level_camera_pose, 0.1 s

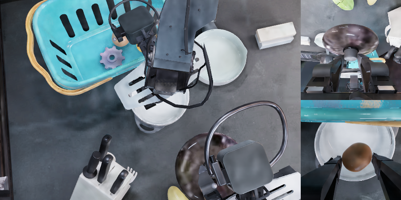R 16 672 182, -5 99 13, 88 -2 48, 33. L 93 576 39, -28 72 63, -91 0 -41, 26. Camera 771, 0 97 24, 100 0 0
R504668296495599513588498548033 L523644260472572563409500459026

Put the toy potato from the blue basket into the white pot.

R505673296495599513588498547000 L523644260472572563409500459000
